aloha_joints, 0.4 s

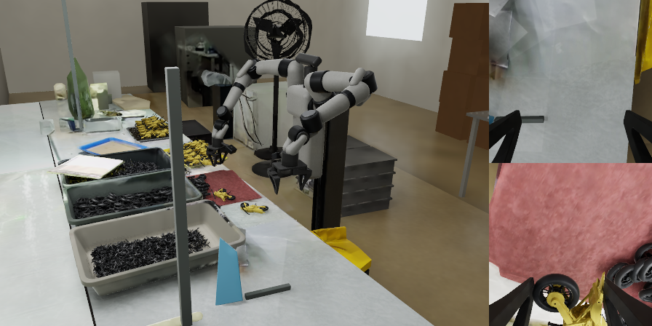R joints -80 61 -105 -99 -9 0 -46, 344 -266 84, 0 -1 -100, 84 54 0, 58. L joints -61 101 -63 -100 3 -13 -70, 308 487 243, -1 -2 -100, -100 1 1, 89. Camera 900 1706 829, -31 -89 -34, -94 33 0
[-1.063, 1.764, -1.105, -1.745, 0.049, -0.220, -1.218, 0.99, -1.400, 1.064, -1.837, -1.727, -0.153, -0.002, -0.798, 0.64]

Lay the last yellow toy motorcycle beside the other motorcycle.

[-1.063, 1.764, -1.105, -1.745, 0.049, -0.220, -1.218, 0.99, -1.404, 1.062, -1.837, -1.732, -0.147, -0.001, -0.809, 0.56]
